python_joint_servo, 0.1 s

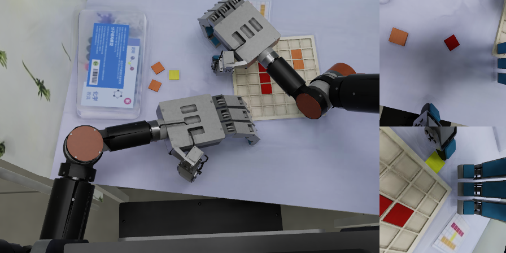R joints -44 94 143 32 -75 -57 -17, 549 -50 13, 14 6 -99, -99 -7 -14, 17, tips -102 -69 134, -90 -97 126, -65 -114 123, -39 -129 119. L joints -83 -111 -76 94 -49 -66 -102, 271 -3 33, -12 15 -98, 70 -69 -19, 142, tips -105 37 147, -155 202 129, -125 219 128, -95 234 127. Camera 85 36 907, 28 -1 -96, -4 -100 0
right.servo_j([-0.770, 1.643, 2.500, 0.561, -1.307, -0.993, -0.304])
right.gripper.move(0.017)
right.move_thumb(-0.102, -0.069, 0.134)
right.move_index(-0.090, -0.097, 0.126)
right.move_middle(-0.065, -0.114, 0.123)
right.move_ring(-0.039, -0.129, 0.119)
left.servo_j([-1.447, -1.946, -1.319, 1.637, -0.851, -1.147, -1.789])
left.gripper.move(0.142)
left.move_thumb(-0.105, 0.037, 0.147)
left.move_index(-0.155, 0.202, 0.129)
left.move_middle(-0.125, 0.219, 0.128)
left.move_ring(-0.095, 0.234, 0.127)

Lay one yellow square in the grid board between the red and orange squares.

right.servo_j([-0.749, 1.626, 2.503, 0.605, -1.291, -0.993, -0.330])
right.gripper.move(0.021)
right.move_middle(-0.065, -0.113, 0.122)
right.move_ring(-0.039, -0.128, 0.118)
left.move_index(-0.154, 0.201, 0.130)
left.move_middle(-0.125, 0.218, 0.128)
left.move_ring(-0.094, 0.234, 0.127)
